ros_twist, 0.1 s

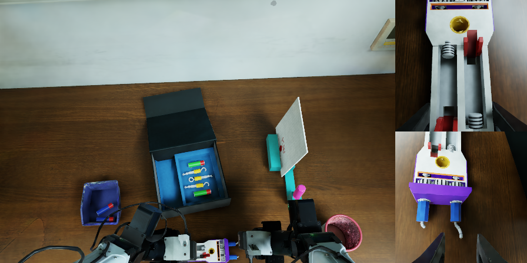R 203 -127 48, 17 68 -71, 98 -2 21, 26. L 187 41 20, -1 -63 -78, -100 0 1, 44. Camera 60 -7 941, 47 0 -88, -3 -100 -1

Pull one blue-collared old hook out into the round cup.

right_twist: {linear: {x: -0.001, y: 0.000, z: -0.005}, angular: {x: 0.02, y: 0.01, z: 0.05}}
right_gripper: {position: 0.025}
left_twist: {linear: {x: 0.000, y: 0.000, z: 0.000}, angular: {x: 0.00, y: 0.00, z: 0.00}}
left_gripper: {position: 0.030}
